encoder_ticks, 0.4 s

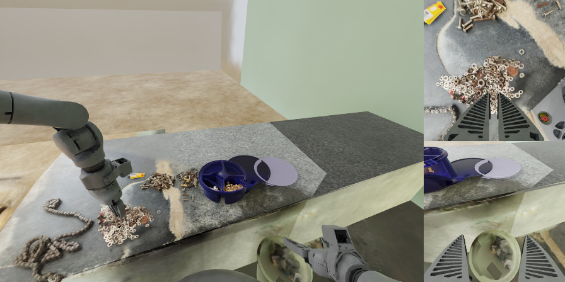R joints -99 -2 15 -151 6 -58 10, 352 -298 11, 71 1 -71, 1 -100 0, 119. L joints -76 63 150 -106 -108 59 10, 416 363 73, 3 2 -100, -47 -88 -3, 16. Base. Camera 39 24 637, 84 0 -55, 0 -100 0
920,2020,2215,329,2118,1394,2157,119,1180,2763,3750,838,815,2722,2162,16,0,0,2048

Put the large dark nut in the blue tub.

920,2020,2215,329,2119,1394,2157,119,1274,2555,3592,977,762,2727,2144,13,0,0,2048
